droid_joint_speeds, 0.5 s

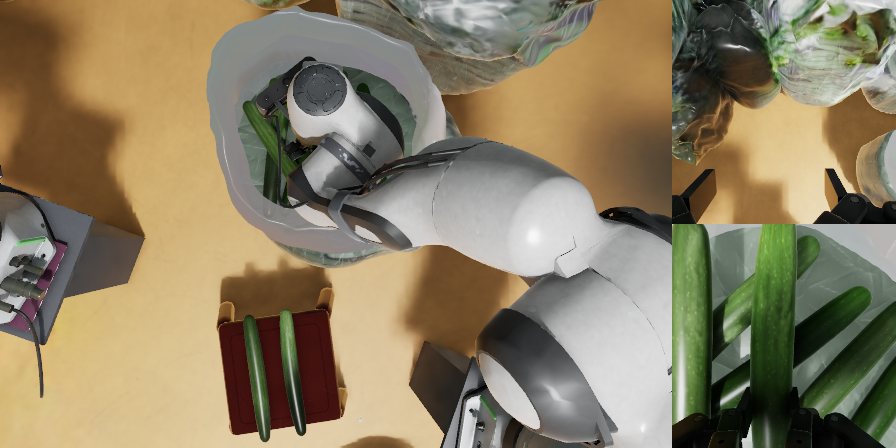R joints 45 45 10 -107 -17 152 7, 359 35 447, 3 0 -100, 86 -51 2, 32. L joints 6 -62 5 -162 2 127 7, 350 536 888, 46 2 -89, 2 -100 -2, 88. Camera 169 -14 1431, 5 -4 -100, 35 -94 6

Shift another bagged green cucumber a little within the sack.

[0.01, 0.00, -0.01, 0.00, 0.02, 0.00, -0.01, 1.00, 0.00, 0.00, 0.00, 0.00, 0.00, 0.00, 0.00, 0.00]
